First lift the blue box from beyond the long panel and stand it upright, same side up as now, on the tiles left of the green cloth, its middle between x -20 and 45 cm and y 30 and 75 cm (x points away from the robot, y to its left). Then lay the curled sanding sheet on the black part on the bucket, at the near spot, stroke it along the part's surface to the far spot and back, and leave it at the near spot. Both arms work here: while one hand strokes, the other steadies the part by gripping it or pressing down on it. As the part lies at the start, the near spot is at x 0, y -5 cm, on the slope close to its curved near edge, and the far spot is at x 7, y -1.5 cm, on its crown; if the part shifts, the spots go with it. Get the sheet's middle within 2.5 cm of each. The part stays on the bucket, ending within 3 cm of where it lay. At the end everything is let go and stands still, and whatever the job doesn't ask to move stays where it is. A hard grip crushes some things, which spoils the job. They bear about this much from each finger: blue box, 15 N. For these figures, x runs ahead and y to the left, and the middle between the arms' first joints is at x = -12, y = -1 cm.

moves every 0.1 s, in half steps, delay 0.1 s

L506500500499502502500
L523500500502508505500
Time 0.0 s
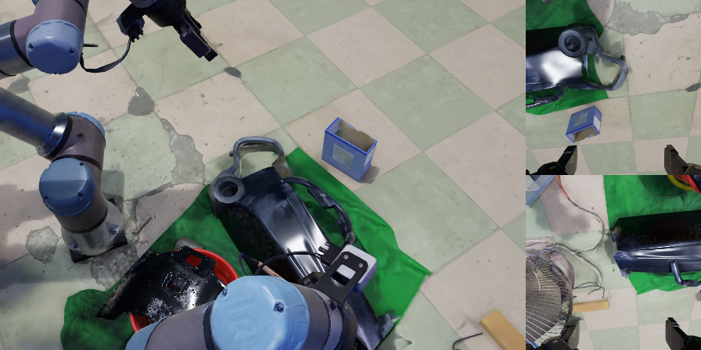C557 R535673298546586522459499591087 L473671443547586520460501592088

L553500500505516510500
L587502502508524518500
L625508503510536525500
L661520503513546530500
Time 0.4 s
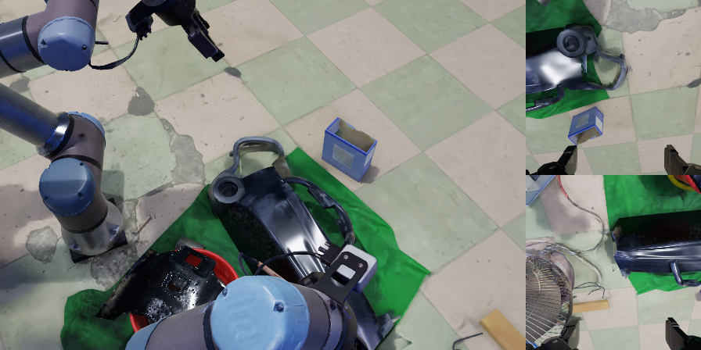C557 R535673298546586522459499591087 L478671443545587519465498594088

L695538502512556536500
L722562504512562538500
L743590505510568542500
L692578504507554532500
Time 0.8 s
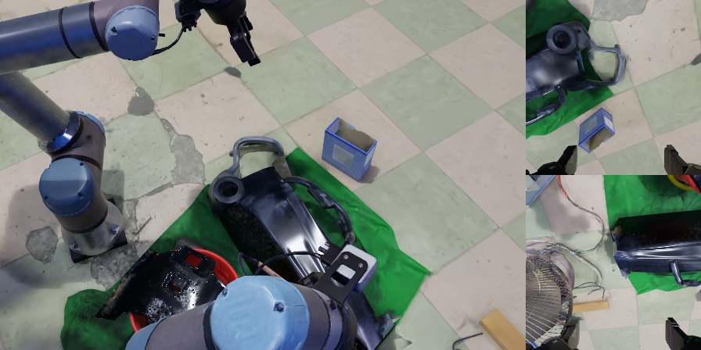C557 R535673298546586522459499591087 L500675443535592514487489599088

L699604504505556534500
L704630506505560534500
L719664505502566537500
L673638505502554529500
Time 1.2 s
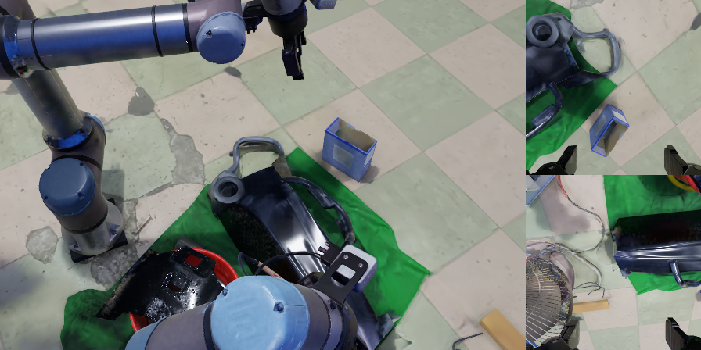C557 R535673298546586522459499591087 L525687444524597510514487598088

L673658505500554530500
L664676504498554529500
L663696504495556530500
L625658503496544522500
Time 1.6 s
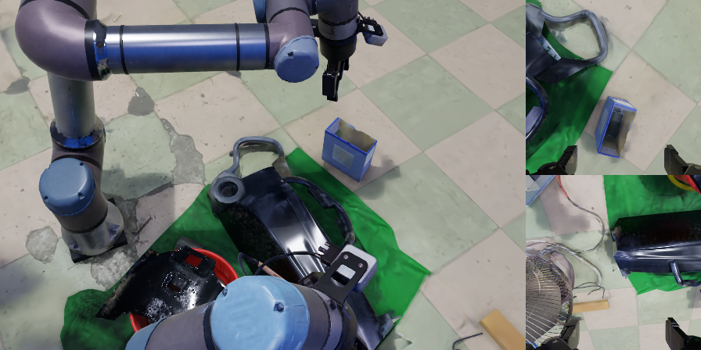C557 R535673298546586522459499591087 L547706444513599506538490592088

L610660502494542521500
L594650500495538519500
L581638500494534517500
L561612501495528513500
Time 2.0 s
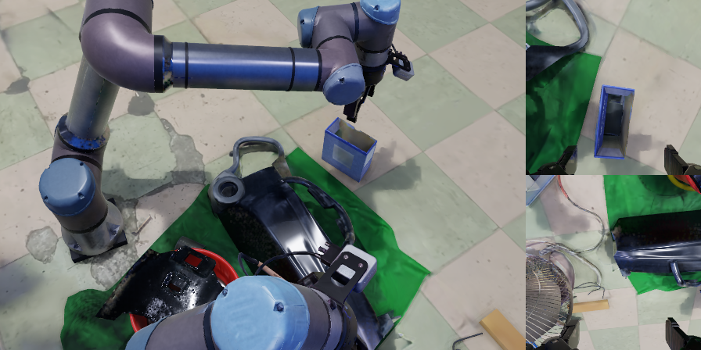C557 R535673298546586522459499591087 L561726445504600502555496583088

L540578500497518508500
L523546502499510504500
L513526500
L508512501
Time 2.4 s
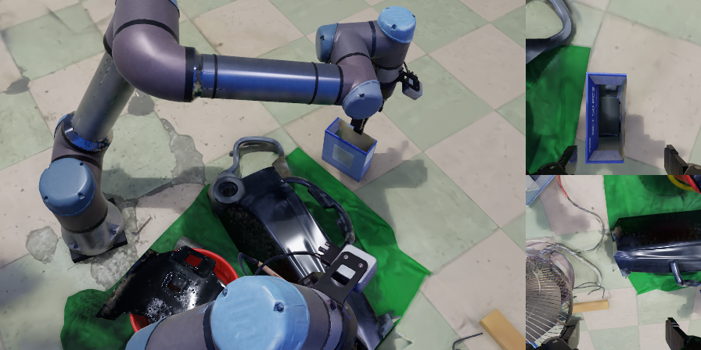C557 R535673298546586522459499591087 L567737444500600500563500578088

L504506501
L504502501
hold
hold
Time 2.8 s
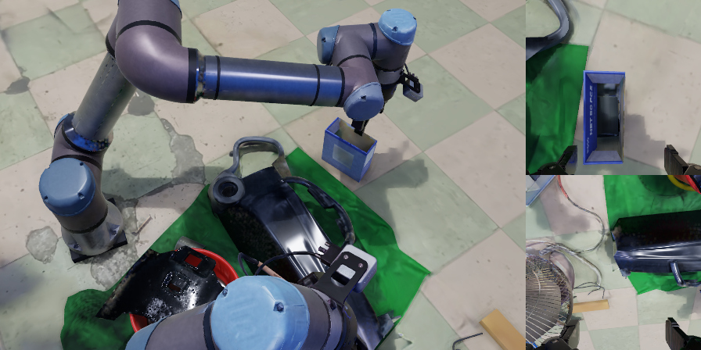C557 R535673298546586522459499591087 L568738445500600500563500577088

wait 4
L497510503499500502460
L494518506499500502460
L492526510499500502460
L489534513
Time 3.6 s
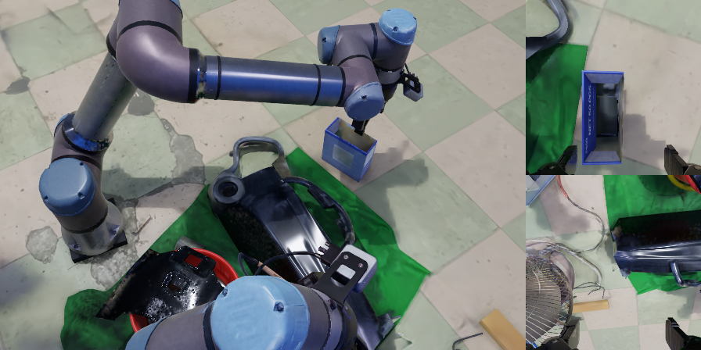C557 R535673298546586522459499591087 L568738445500600500563500577083

L488538515500502500460
L486538514500502500463
L486540514500502500477
L487538512500500500477
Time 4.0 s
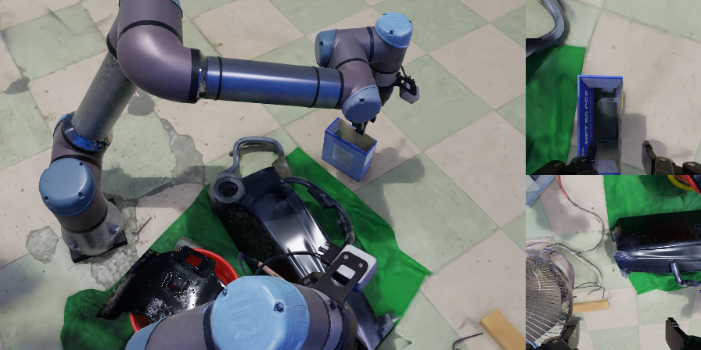C557 R535673298546586522459499591087 L567742447500600500564500577045

L490532509500500500482
L491530507500500500495
L494528506
L494526506
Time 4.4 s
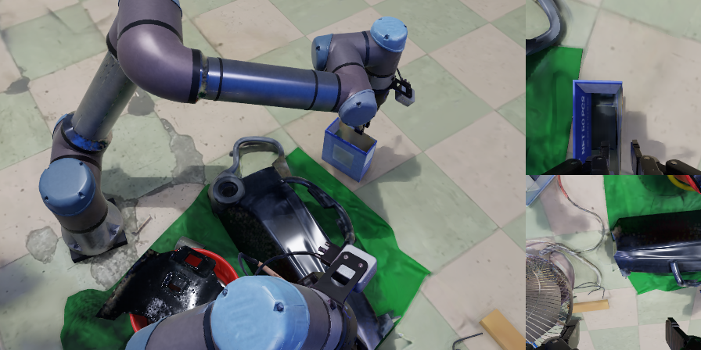C557 R535673298546586522459499591087 L566746448500600500564500577025

L494526506
L492526504
L492526504
L493524502
